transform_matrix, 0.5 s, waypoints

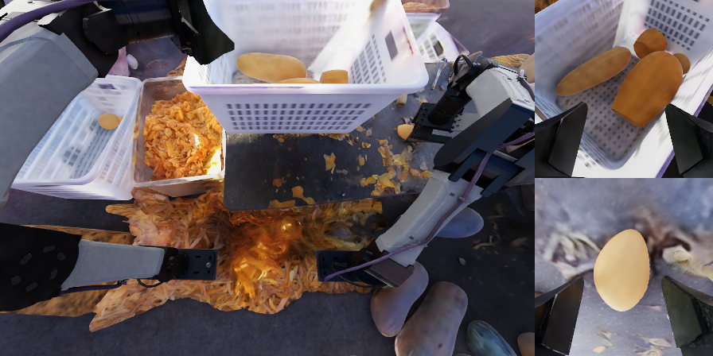R 446 -528 22, -1 -34 -94, -89 42 -14, 83. L 467 108 327, 61 -76 -22, -78 -63 2, 87. Camera 74 1 564, 32 0 -95, 1 -100 0
right matrix: -0.447 -0.894 -0.009 0.446 -0.840 0.423 -0.339 -0.528 0.307 -0.144 -0.941 0.022; gripper: 0.083
left matrix: 0.156 -0.779 0.607 0.467 -0.155 -0.627 -0.764 0.108 0.975 0.025 -0.219 0.327; gripper: 0.087

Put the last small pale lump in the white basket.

right matrix: -0.410 -0.905 -0.112 0.434 -0.858 0.424 -0.291 -0.522 0.311 -0.023 -0.950 0.010
left matrix: 0.154 -0.779 0.608 0.467 -0.155 -0.626 -0.764 0.108 0.976 0.024 -0.217 0.327
